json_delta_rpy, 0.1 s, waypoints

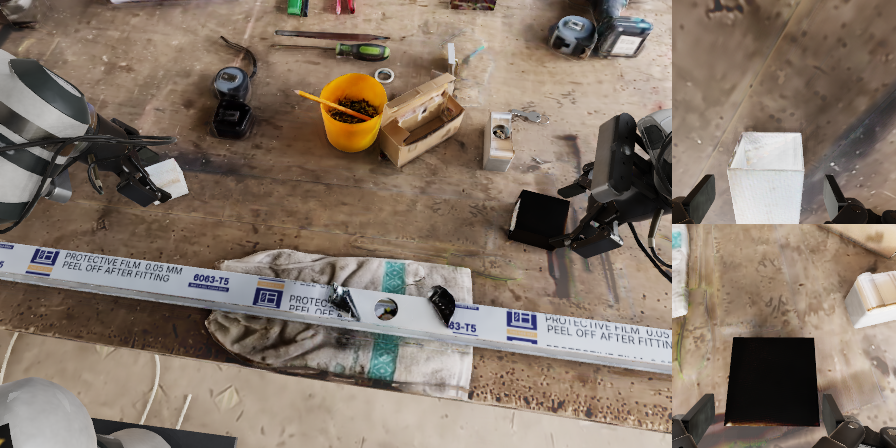R 442 -270 43, 11 48 -87, 97 -23 -1, 89. L 466 393 29, 17 -30 -94, 87 50 -1, 89. Camera 77 7 698, 44 9 -89, 12 -99 -5

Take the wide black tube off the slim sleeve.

{"right": {"position": {"x": 3.9, "y": 0.5, "z": -15.7}, "rotation": {"roll": 1.0, "pitch": -0.8, "yaw": -0.6}}, "left": {"position": {"x": 0.7, "y": 0.1, "z": -3.9}, "rotation": {"roll": 0.1, "pitch": -0.5, "yaw": -0.6}}}
